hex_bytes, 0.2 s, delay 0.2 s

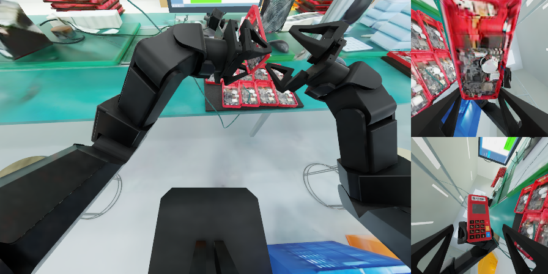R 178 136 309, -83 -20 53, 2 93 37, 91. L 120 147 292, 95 20 22, 27 -90 -36, 63. Base. Camera 305, 0 87 50, 100 0 0

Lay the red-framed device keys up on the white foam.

7D57DC83485C7F68271427FE821801790840806985800800800
